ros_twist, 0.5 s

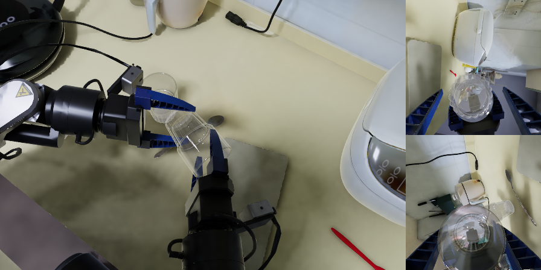R 354 -62 175, 79 59 -20, -32 12 -94, 80. L 370 -8 178, 50 -86 -13, 17 -6 98, 101. Camera 155 -199 717, 37 26 -89, 57 -82 0

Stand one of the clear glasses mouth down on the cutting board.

right_twist: {linear: {x: 0.000, y: 0.000, z: 0.000}, angular: {x: 0.00, y: 0.00, z: 0.00}}
right_gripper: {position: 0.040}
left_twist: {linear: {x: 0.004, y: -0.004, z: -0.001}, angular: {x: -0.01, y: 0.00, z: 0.01}}
left_gripper: {position: 0.027}
